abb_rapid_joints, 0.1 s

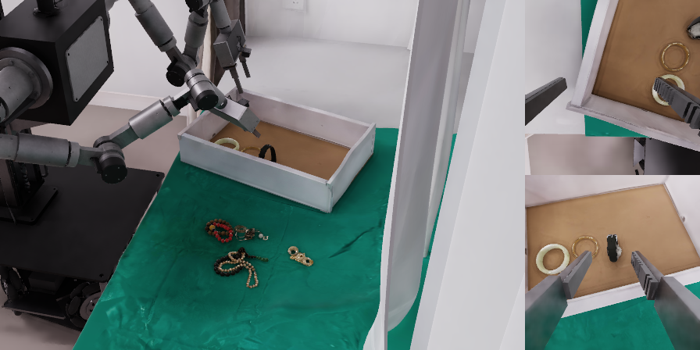R joints 152 -122 -100 -51 11 83 -26, 478 141 162, 33 52 -79, 86 -51 2, 42. L joints -118 -85 106 -134 -13 142 -25, 393 401 165, 30 0 -95, 1 -100 1, 92. Camera 880 -1479 1275, -18 78 -61, 98 22 0
T_ROB_R: MoveAbsJ [152.2,-121.5,-100.3,-51.4,11.1,83.5,-26.3], vmax, fine, tool0;
T_ROB_R: g_MoveTo 42.4;
T_ROB_L: MoveAbsJ [-118.1,-85.1,105.6,-134.3,-12.7,142.5,-25.4], vmax, fine, tool0;
T_ROB_L: g_MoveTo 92.0;

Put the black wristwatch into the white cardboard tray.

Stop;
